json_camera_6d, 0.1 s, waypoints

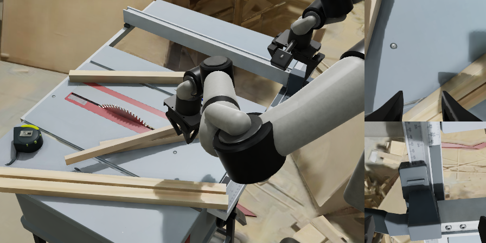R 296 -142 1256, -2 67 74, -79 -46 40, 89. L 7 32 1101, -7 71 70, 63 57 -53, 32. Camera 931, 1 -68 -73
{"right": {"position": [0.296, -0.142, 1.256], "rotation": [-0.608, 0.579, -0.544, -0.794, -0.458, 0.400], "gripper": 0.089}, "left": {"position": [0.007, 0.032, 1.101], "rotation": [0.775, -0.404, 0.487, 0.629, 0.573, -0.525], "gripper": 0.032}}

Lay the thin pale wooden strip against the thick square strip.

{"right": {"position": [0.296, -0.140, 1.254], "rotation": [-0.608, 0.579, -0.544, -0.794, -0.458, 0.400], "gripper": 0.089}, "left": {"position": [-0.034, 0.002, 1.127], "rotation": [0.859, -0.288, 0.424, 0.502, 0.638, -0.583], "gripper": 0.032}}
